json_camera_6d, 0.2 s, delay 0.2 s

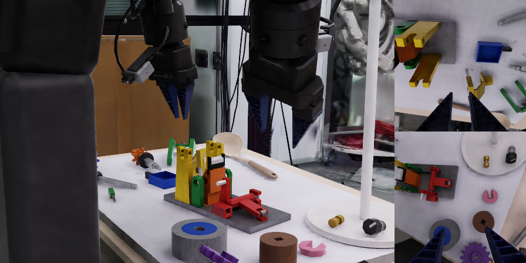R 124 3 862, 9 72 69, 76 40 -51, 55. L -36 -35 1196, 12 94 31, -70 -14 70, 23. Camera 385, 0 -98 -21
{"right": {"position": [0.124, 0.003, 0.862], "rotation": [0.640, -0.574, 0.511, 0.763, 0.397, -0.510], "gripper": 0.055}, "left": {"position": [-0.036, -0.035, 1.196], "rotation": [-0.701, 0.301, -0.647, -0.703, -0.143, 0.696], "gripper": 0.023}}

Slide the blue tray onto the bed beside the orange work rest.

{"right": {"position": [0.124, 0.003, 0.862], "rotation": [0.640, -0.574, 0.511, 0.763, 0.397, -0.510], "gripper": 0.056}, "left": {"position": [-0.049, -0.034, 1.219], "rotation": [-0.697, 0.285, -0.658, -0.709, -0.133, 0.693], "gripper": 0.024}}
